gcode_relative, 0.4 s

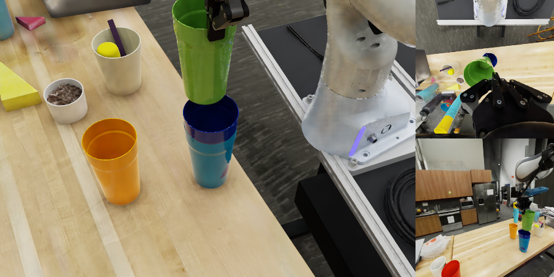R 263 29 349, 0 -9 -100, 0 100 -9, 3. Camera 435 490 732, -21 -60 -77, -94 33 0

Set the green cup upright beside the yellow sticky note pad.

G91 G1 X24.3 Y-37.4 Z-6.4 A0.0 B0.0 C0.0 S0.0
